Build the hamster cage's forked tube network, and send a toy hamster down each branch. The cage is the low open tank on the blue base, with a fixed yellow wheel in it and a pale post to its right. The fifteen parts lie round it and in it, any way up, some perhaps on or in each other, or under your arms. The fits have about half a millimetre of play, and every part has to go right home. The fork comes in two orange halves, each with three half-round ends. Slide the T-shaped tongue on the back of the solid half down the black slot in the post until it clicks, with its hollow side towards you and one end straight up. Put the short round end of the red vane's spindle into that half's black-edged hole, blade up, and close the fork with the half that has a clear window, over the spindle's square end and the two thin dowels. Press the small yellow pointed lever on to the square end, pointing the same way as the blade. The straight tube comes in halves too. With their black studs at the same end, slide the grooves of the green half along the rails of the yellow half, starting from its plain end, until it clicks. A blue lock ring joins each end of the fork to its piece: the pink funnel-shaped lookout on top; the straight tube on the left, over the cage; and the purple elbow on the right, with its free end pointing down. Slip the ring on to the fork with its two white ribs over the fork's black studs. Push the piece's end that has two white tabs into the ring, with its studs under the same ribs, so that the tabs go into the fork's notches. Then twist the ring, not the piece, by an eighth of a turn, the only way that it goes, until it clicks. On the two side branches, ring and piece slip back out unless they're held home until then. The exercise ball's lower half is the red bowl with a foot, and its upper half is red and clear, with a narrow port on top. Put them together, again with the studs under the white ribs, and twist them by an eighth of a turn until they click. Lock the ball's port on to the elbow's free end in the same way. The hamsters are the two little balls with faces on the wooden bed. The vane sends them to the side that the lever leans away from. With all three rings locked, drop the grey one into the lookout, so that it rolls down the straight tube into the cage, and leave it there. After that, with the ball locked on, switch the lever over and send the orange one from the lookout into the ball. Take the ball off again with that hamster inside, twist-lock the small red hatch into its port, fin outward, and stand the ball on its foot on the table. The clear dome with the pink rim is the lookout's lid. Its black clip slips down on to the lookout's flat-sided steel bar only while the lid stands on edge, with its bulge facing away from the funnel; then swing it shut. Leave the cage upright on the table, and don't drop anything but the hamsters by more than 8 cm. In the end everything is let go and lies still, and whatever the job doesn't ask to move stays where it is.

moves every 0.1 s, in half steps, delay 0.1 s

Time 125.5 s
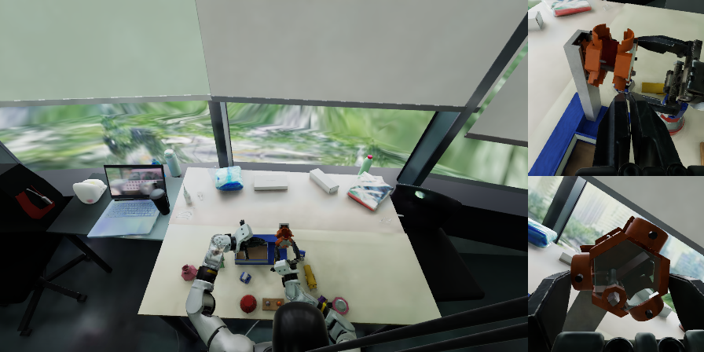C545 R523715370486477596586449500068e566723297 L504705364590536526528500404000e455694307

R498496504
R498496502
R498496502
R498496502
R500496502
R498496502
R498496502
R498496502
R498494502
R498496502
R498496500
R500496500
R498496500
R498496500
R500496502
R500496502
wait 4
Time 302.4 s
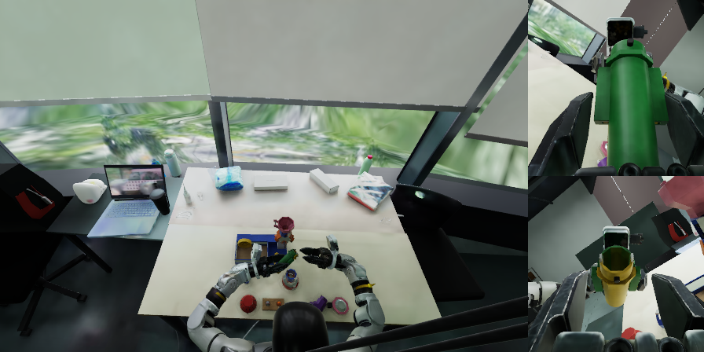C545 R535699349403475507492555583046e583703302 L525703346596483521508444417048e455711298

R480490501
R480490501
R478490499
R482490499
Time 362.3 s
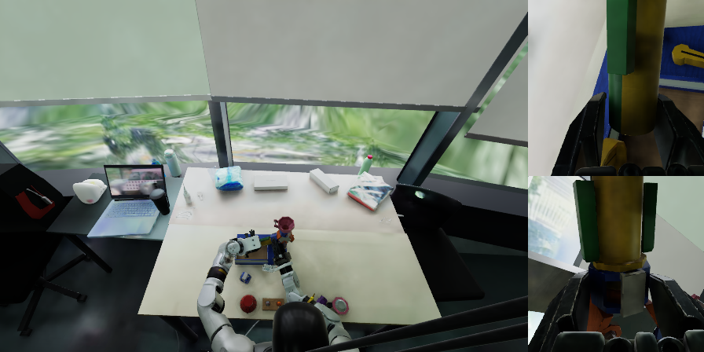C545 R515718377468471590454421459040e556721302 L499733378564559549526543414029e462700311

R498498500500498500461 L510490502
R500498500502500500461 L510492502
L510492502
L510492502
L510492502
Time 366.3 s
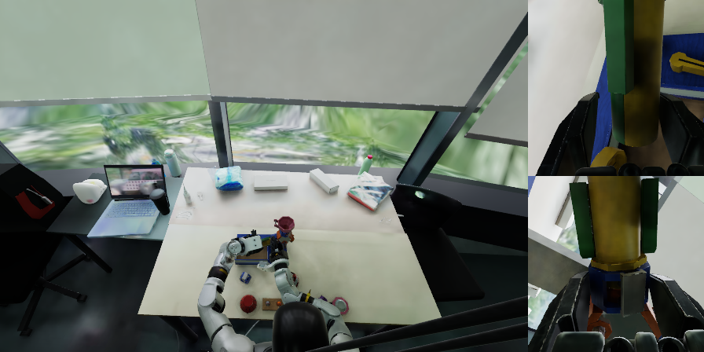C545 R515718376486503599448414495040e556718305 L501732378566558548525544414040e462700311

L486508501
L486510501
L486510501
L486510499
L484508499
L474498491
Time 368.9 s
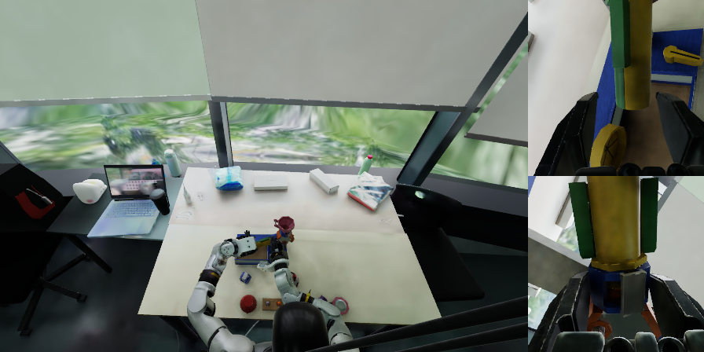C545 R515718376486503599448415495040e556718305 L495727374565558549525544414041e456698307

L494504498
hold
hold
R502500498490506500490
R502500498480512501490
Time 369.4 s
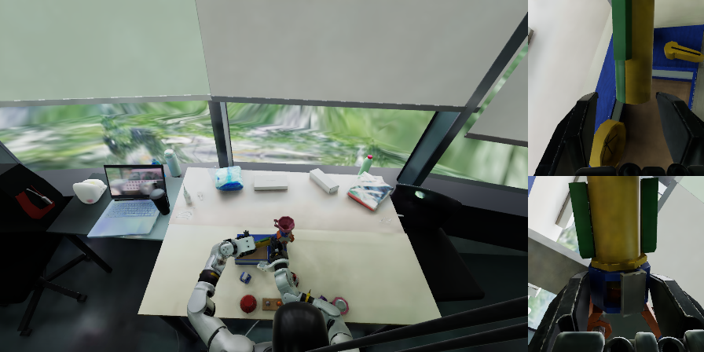C545 R515718376487503599448415496040e555717305 L494727374565558549526544414041e456698307

R502500498474516501490
R504502500474516501490
R500500500500500500490
R500500500500500500490
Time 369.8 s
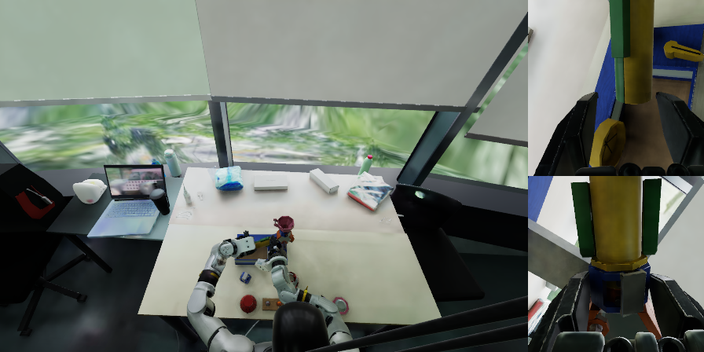C545 R516718376494516599448415510040e554715307 L494728374565559549526544414041e456698307

R496498498
hold
hold
R500500500492504498490
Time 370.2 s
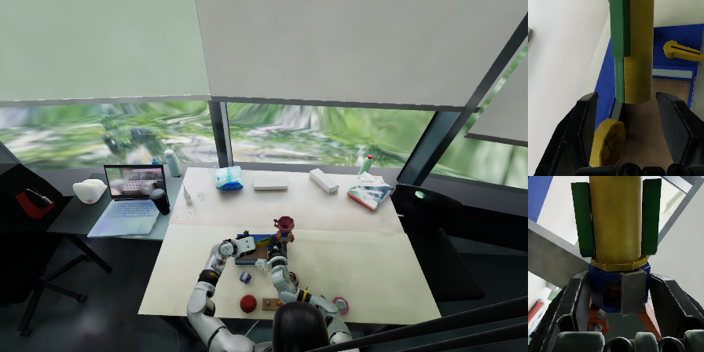C545 R516718376494515599449415510040e553715307 L494728374565559549526543414041e456698307

R500500500486508499490
R500500502480512501490
R500504506480512503490
R500508510482512505490
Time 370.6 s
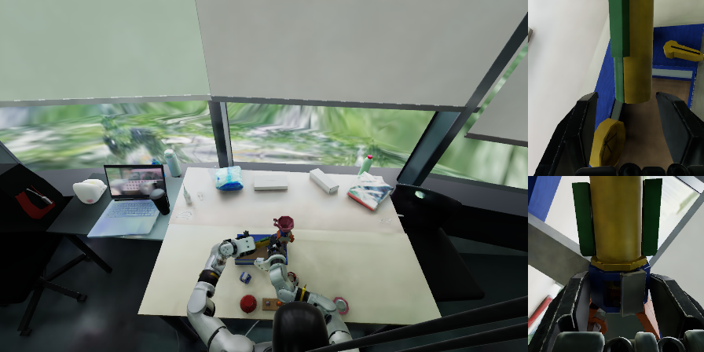C545 R516718376499523597449416520040e552713308 L494728374565559549526543414041e456698307

R500508510482510503490
R502504504482510501490
R504500496484508499490
R504496492486508499490
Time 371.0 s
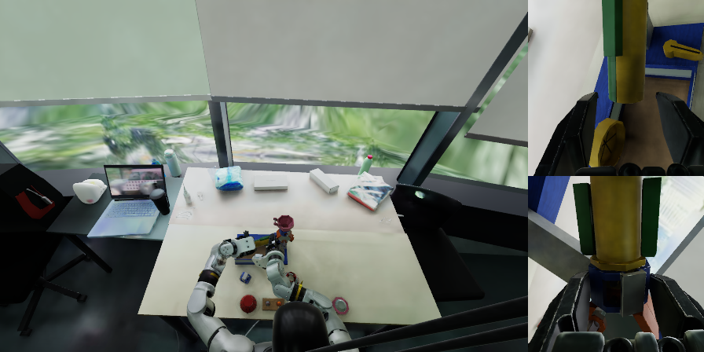C545 R515718376505533594452418531040e548711310 L494728374565559549526543414041e456698307

R500492492490506500490
R500492494
R502494498
R500492500
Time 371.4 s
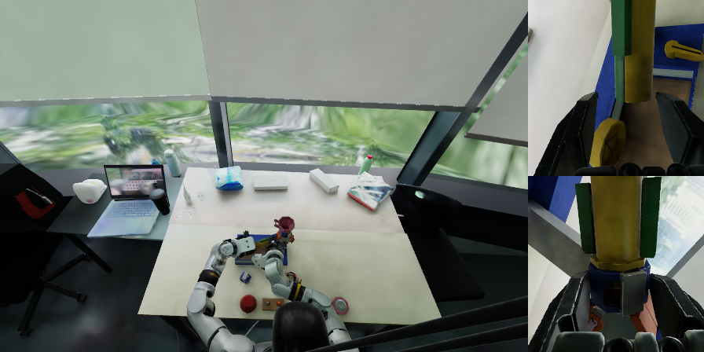C545 R516718375508538592452421537040e547709310 L494728374565559549526543414041e456698307

R500492500
R500492500
R500492500
R500492500
R500492500
R500492500502502502514
R500492500502502502511
R500492500502500500508
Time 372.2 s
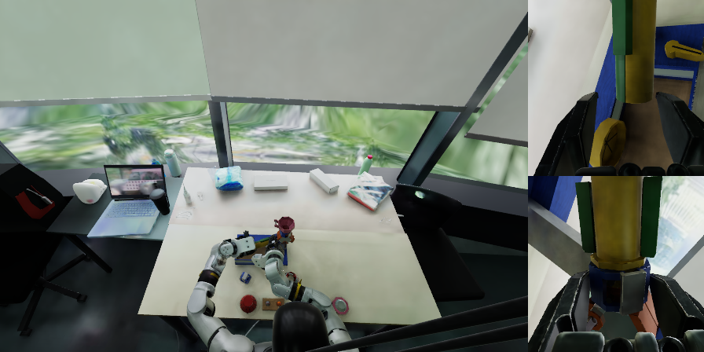C545 R516718375509539592453420538045e547709310 L494728374565559549526543414041e456698307

R498496500
R496496500
R496498500
hold
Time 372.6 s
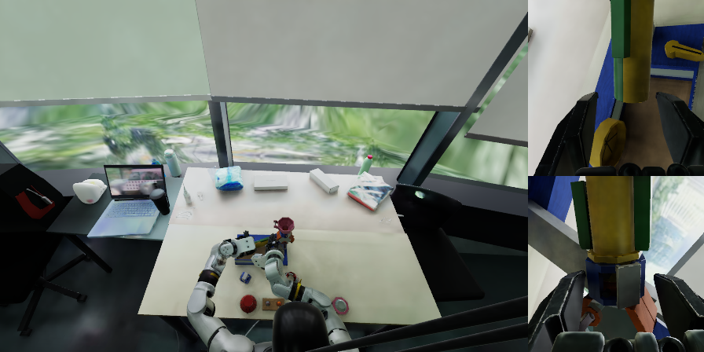C545 R516717375508538592453420538049e547709311 L494728374565559549526543414041e456698307

hold
R498494490
R497490480
R493488474
R497494482
R499496486
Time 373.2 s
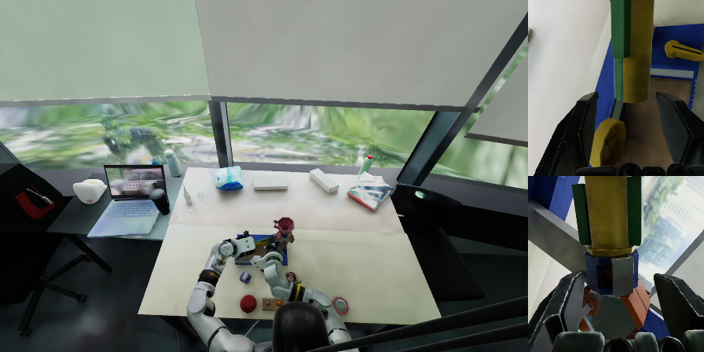C545 R515716372508538592453420537049e548709311 L494728374565559549526543414041e456698307

R501498486
R499496484
R499496484
R501498484
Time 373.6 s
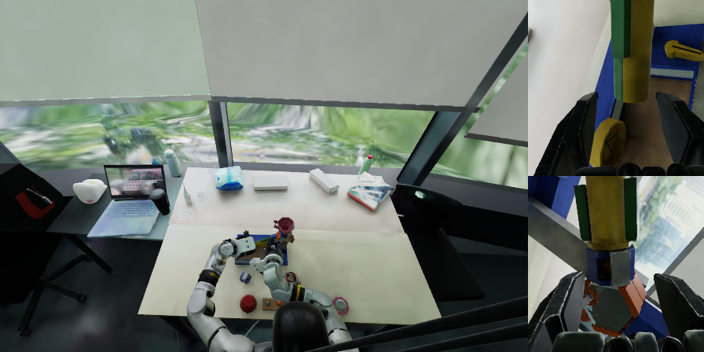C545 R514714369508538592453420537049e548709311 L494728374565559549526543414041e456698307

R501498488
R502500494
R502504498
R502504500
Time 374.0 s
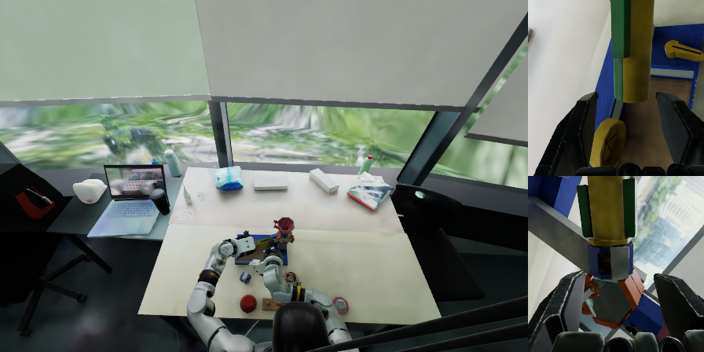C545 R514714368508538592453420537049e549709311 L494728374565559549526543414041e456698307

R502504500
R502504500
R502504500
R502504500
R502504500
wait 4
R521500485486494501500
R541500470472490501500
R546506456460484504500
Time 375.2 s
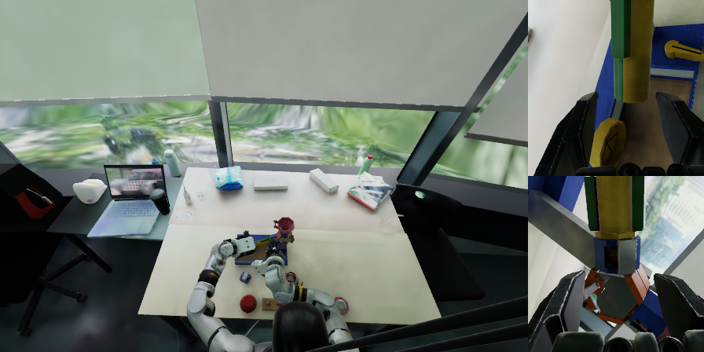C545 R518714367508541591452422540049e552708311 L494728374565559549526543414041e456698307

R538508450456480506500
R540514450456480506500
R538520448454480504500
R531528444452478504500
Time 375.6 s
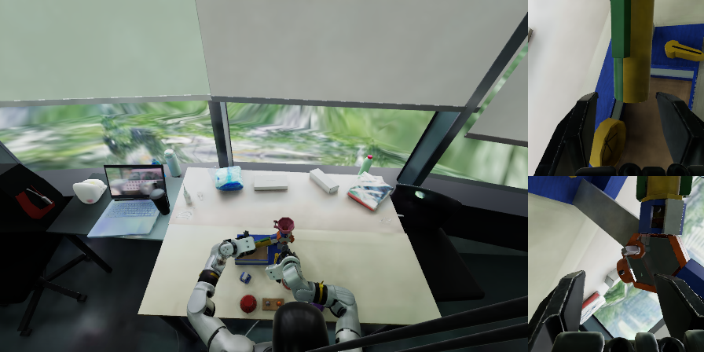C545 R528715360501561579448432553049e567703312 L494728374565559549526543414041e456698307

R536524448454478504500
R538522450456480506500
R540522450456480506500e563468469
R540522452458480506500e560462467
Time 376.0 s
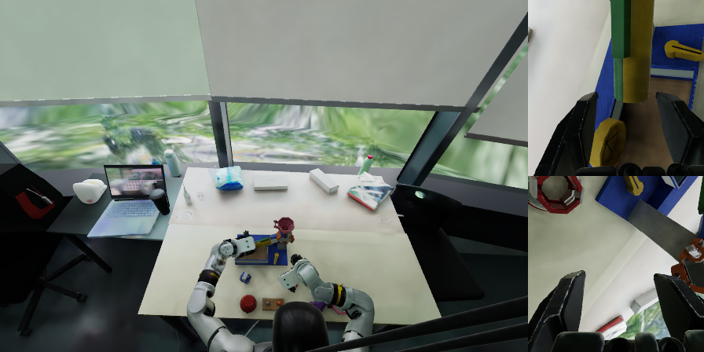C545 R537720351494580559443448564049e578699308 L494728374565559549526543414041e456698307

R540528448456480506500
R534532448454478508500
R540532450456480506500
R542532452456482506500e534470466
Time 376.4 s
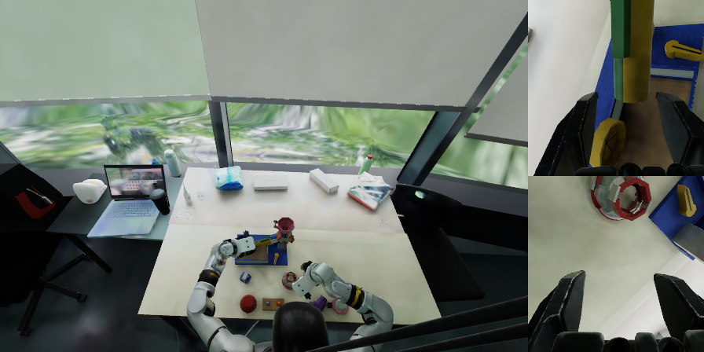C545 R546726342488593535436466569049e588694301 L494728374565559549526543414041e456698307

R542532452458482508500e529468469
R540538452456482506500
R530536457460484508500
R526528465468488506500
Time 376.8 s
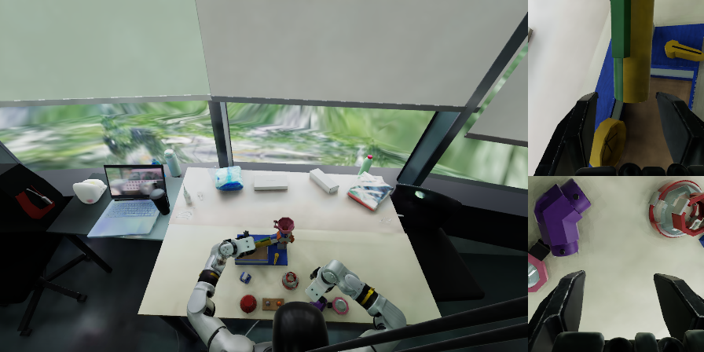C545 R554732335485598511429482568049e592691296 L494728374565559549526543414041e456698307

R525522471476492505500e506484492
R519516477480494505500e506480496
R513514481484496507500
R509514484486498507500
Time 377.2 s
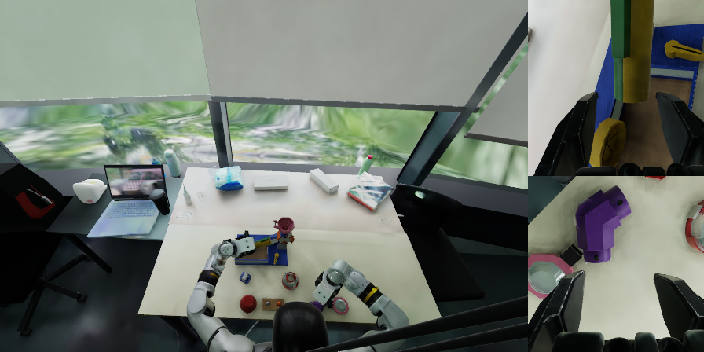C545 R559737330485599496425491565049e593689295 L494728374565559549526543414041e456698307

R508508490488500507500
R508506490490500504500
R506506490490500504500e500488502
R505508488490498504500e498484504
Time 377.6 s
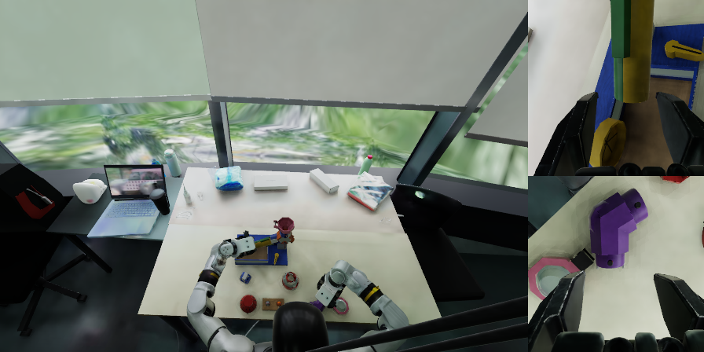C545 R561739328485598491424494564049e593689295 L494728374565559549526543414041e456698307

R504506492490500506500
R502504494492502506500
R496496498496504506500
R492494500498502506500
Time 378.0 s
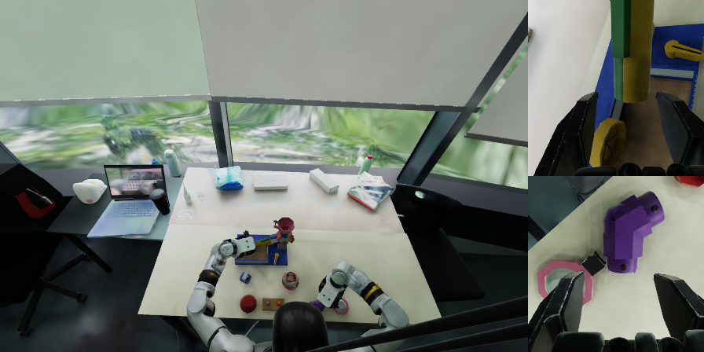C545 R563741326485598486423497563049e593688296 L494728374565559549526543414041e456698307

R492492500500502506500
R494492502500504506500
R494494502500504506500
R494494502498504506500
R494494502498502506500
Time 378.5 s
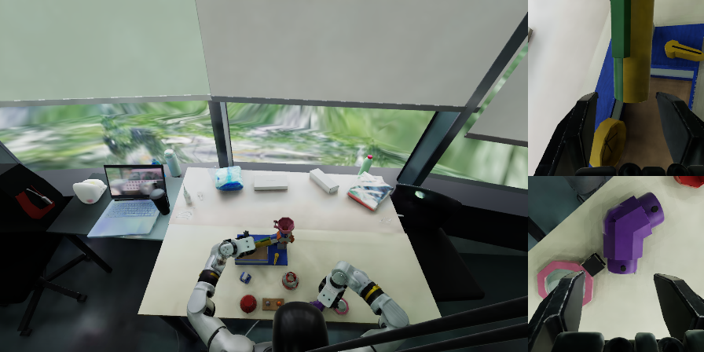C545 R563741326485598486423497563049e593688296 L494728374565559549526543414041e456698307

R494494502498502506500
R492494502
R492492500500502506500
R492492500500502506500
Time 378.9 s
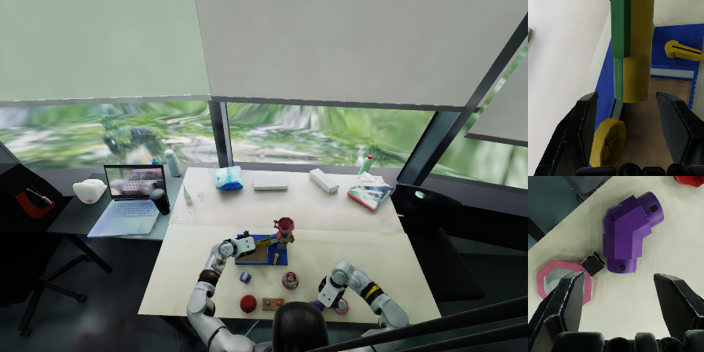C545 R563741327485598486423497563049e593688296 L494728374565559549526543414041e456698307

R494492502500504504500
R494494502498504504500
R494494502
R494494502500502506500
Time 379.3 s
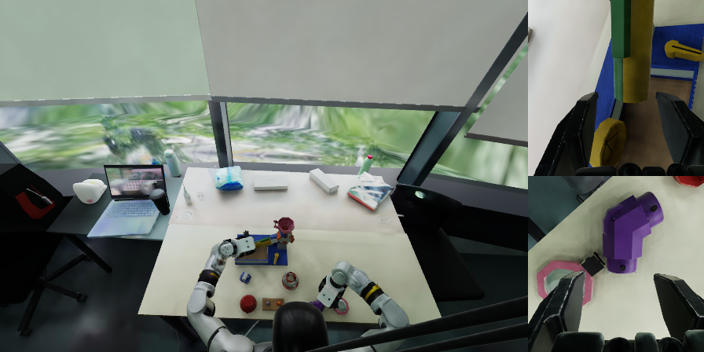C545 R563741327485598486423497564049e593688296 L494728374565559549526543414041e456698307

R494492502500502506500
R494492502
R496492502
R494494502
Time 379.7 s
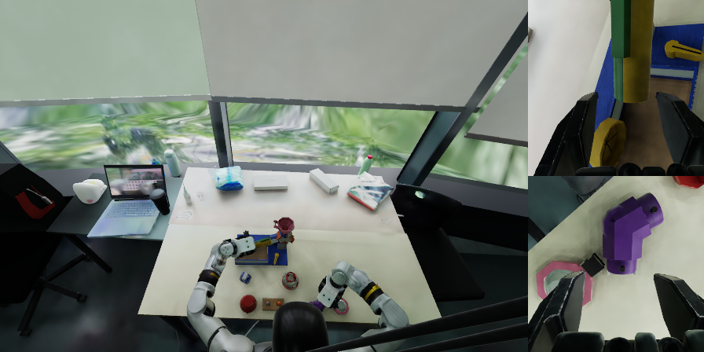C545 R563741326485598486423497563049e593688296 L494728374565559549526543414041e456698307

R494494502500504504500
R496494502
R496494502
R496494502
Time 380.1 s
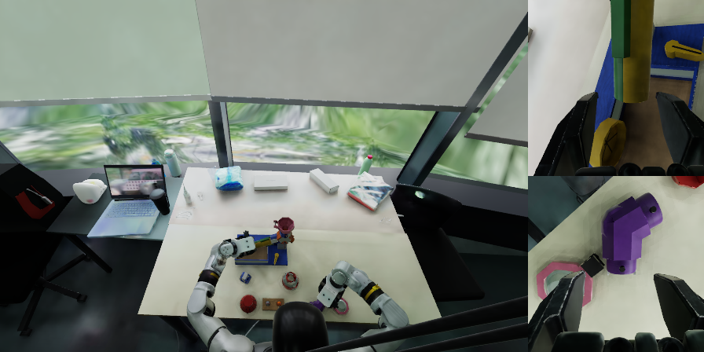C545 R563741326485598486423497564049e593688296 L494728374565559549526543414041e456698307

R496494502
R492512500
R488526499
R488534499500502504500
R490528498
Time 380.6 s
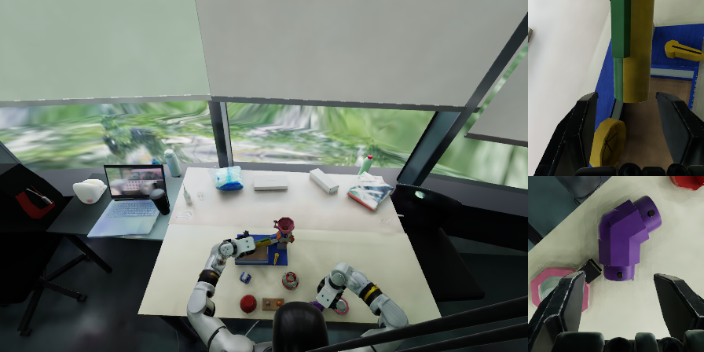C545 R561743326483598486424496564049e593689296 L494728374565559549526543414041e456698307

R492522500
R496518500
R496518500
R496518500
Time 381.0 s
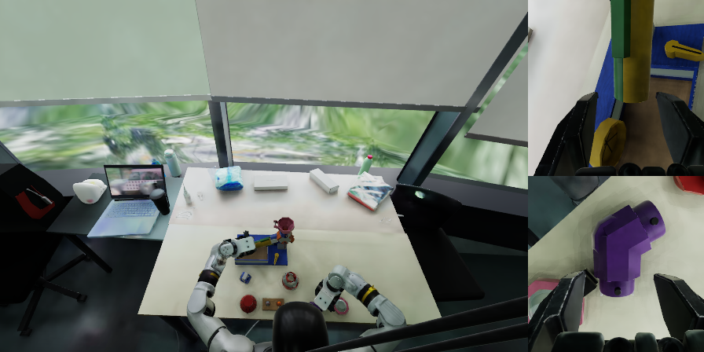C545 R560747326482597486423495564049e592691296 L494728374565559549526543414041e456698307

R496516498e496498506
R496516498e496498506
R498514498
R498508500
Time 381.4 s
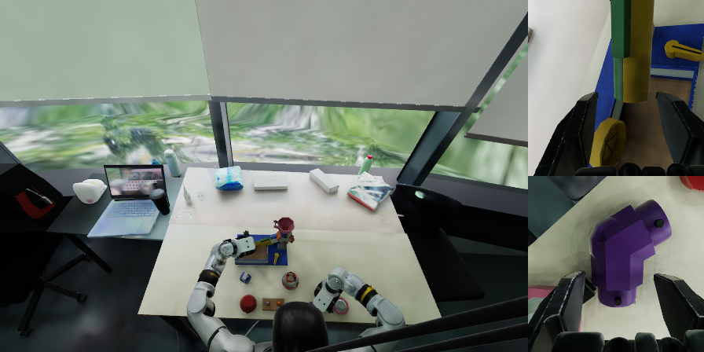C545 R560750325482597486424495564049e592691297 L494728374565559549526543414041e456698307

hold
hold
hold
R498500500500502500460
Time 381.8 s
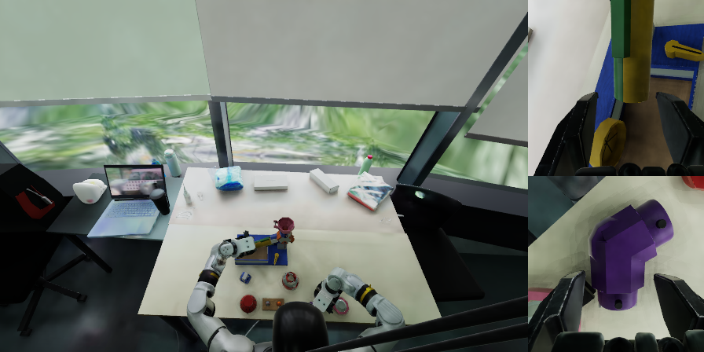C545 R560751325482597486424495565049e592691297 L494728374565559549526543414041e456698307

R498500500500502500460
R498500498500500502465
R498500498498500502465
R498500500500500502465
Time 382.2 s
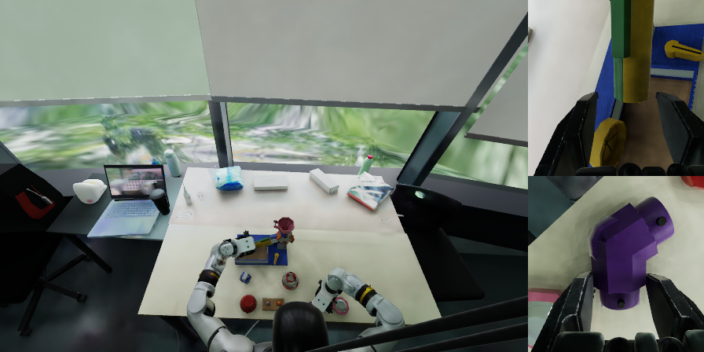C545 R560751326482598486424495565036e592691297 L494728374565559549526543414041e456698307

hold
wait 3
R500468498 L523474477489504488500
R500436498 L544448454477506479500
R483422515508496506490 L561442441471510471500
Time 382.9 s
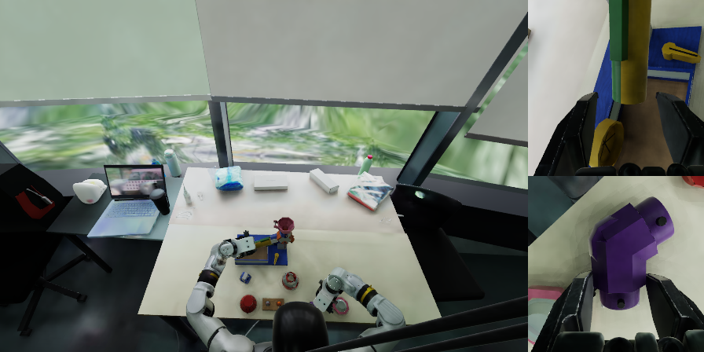C545 R560749326483598487424495565036e592690297 L495726372566559546526540412041e455697306

R468428534519490511490 L565450439469510471500
R469450531516490509490 L548464456479508477500
R466454538521488511490 L546468456479508477500
R460452548527488513490 L552470451477510475500
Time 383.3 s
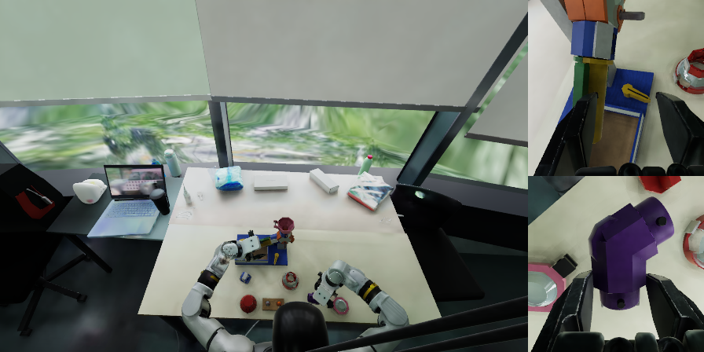C545 R557738330480598495422487561036e592686297 L505718363576555534526522406041e453695305

R468458542523490511490 L542480460479508481500
R470458547525490511490 L542486458477506479500
R465454554529488513490 L548490452475506475500
R470460545525490511490 L544490458479506479500
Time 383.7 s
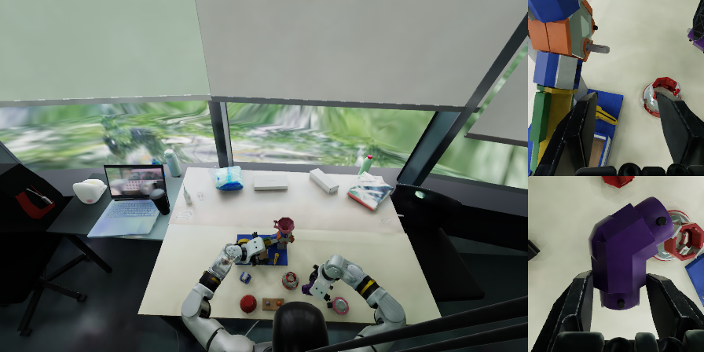C545 R551732337473596505419474553036e590685299 L512715356584549524524506403041e453695304

R472460543524490509490 L542498460481508479500
R472458543524490509490 L540504462481508479500
R470458543526490509490 L540506460481508479500
R481470531518494507490 L527500475487504487500
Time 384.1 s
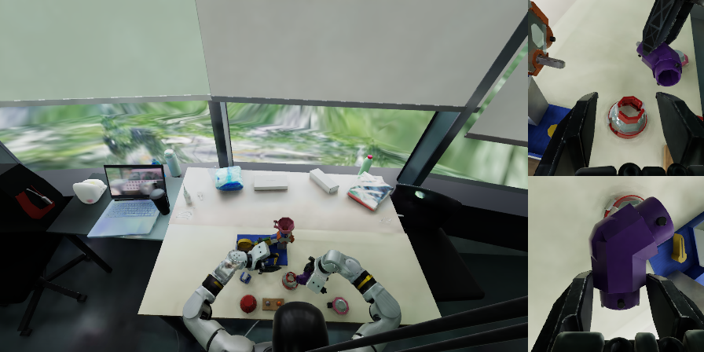C545 R546727345467593516418463544036e588685302 L519716348590541514520491402041e453699304

R483472525514494505490 L515496487494502492500
R483472525514494505490 L506496496
R481470525514494505490 L504496498
R485474521512496505490 L504496498
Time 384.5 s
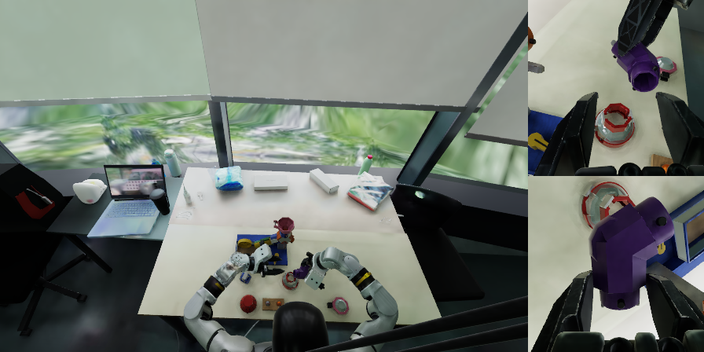C545 R543724349463590522418457538036e586685304 L521716346592538512518487403041e453700304

R487476519512496505490 L504498498
R489478517512496505490 L504496498
R487476517510496504490 L504496498
R487476517510496504490 L504498498
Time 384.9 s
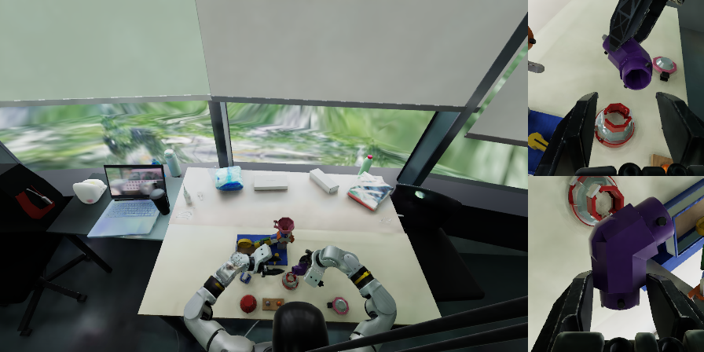C545 R542722351461588526418454534036e586684304 L521716346592538512518487403041e453700304

R487478515510496504490 L504498498
R492482510508498504490 L504496498
R492484506504498502490 L504496498
R494486506 L504496498
